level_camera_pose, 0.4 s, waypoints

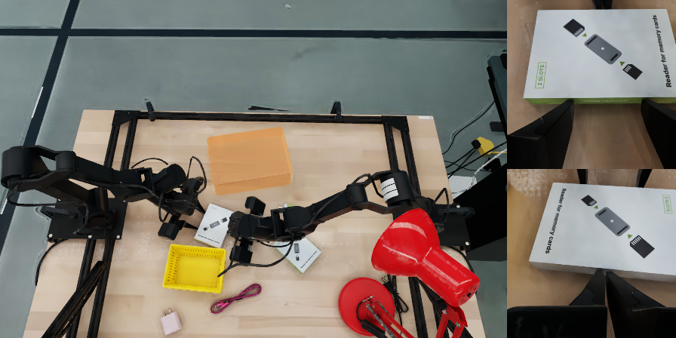R -56 1015 283, -69 70 19, 26 -1 97, 0. L -158 1016 317, 63 74 -24, -35 -1 -94, 49. Camera 1031, 1 90 43, 100 -1 0
R486754321431570519526499597000 L461754329563574476465499406049

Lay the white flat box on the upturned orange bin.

R485750321430568520527500596000 L461750329565572476465501406050
